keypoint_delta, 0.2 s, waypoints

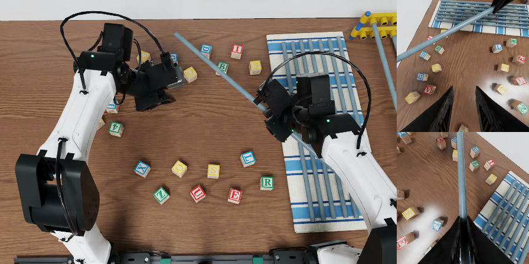R 173 772 342, -36 80 48, 70 -11 70, 12. L -72 739 379, 61 77 17, 22 5 -97, 36. Camera 925, 0 94 35, 100 0 0

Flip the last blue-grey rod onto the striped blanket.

R517505485534500525524504500 L484483477504497525494497513
